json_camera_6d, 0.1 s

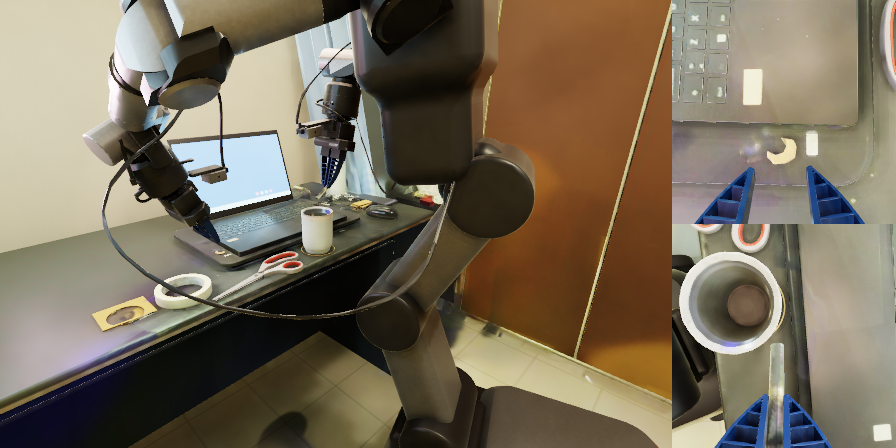R -19 -105 930, -19 96 19, -65 -27 71, 9. L -284 30 824, 32 70 64, 75 22 -62, 31. Camera 378, 0 -94 -35
{"right": {"position": [-0.019, -0.105, 0.930], "rotation": [-0.740, -0.010, -0.673, -0.646, -0.269, 0.715], "gripper": 0.009}, "left": {"position": [-0.284, 0.030, 0.824], "rotation": [0.579, -0.676, 0.456, 0.750, 0.223, -0.623], "gripper": 0.031}}

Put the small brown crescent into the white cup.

{"right": {"position": [-0.024, -0.102, 0.917], "rotation": [-0.721, 0.017, -0.693, -0.671, -0.267, 0.692], "gripper": 0.000}, "left": {"position": [-0.284, 0.030, 0.824], "rotation": [0.578, -0.676, 0.457, 0.751, 0.223, -0.621], "gripper": 0.031}}
